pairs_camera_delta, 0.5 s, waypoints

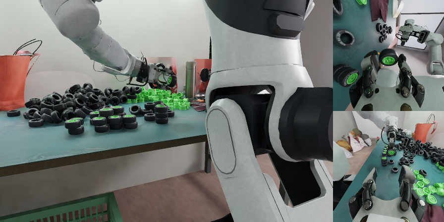R 172 -156 980, -91 10 -40, -41 -21 89, 63. L 17 -125 930, 85 26 45, 33 -94 -8, 52. Camera 248, 0 -97 -23

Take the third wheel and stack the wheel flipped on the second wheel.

R: position x=-68 y=+6 z=-33 rotation rx=-0.3 ry=-0.6 rz=+0.2 grip=+1 | L: position x=+37 y=-17 z=-6 rotation rx=+7.8 ry=+3.7 rz=-18.0 grip=-17
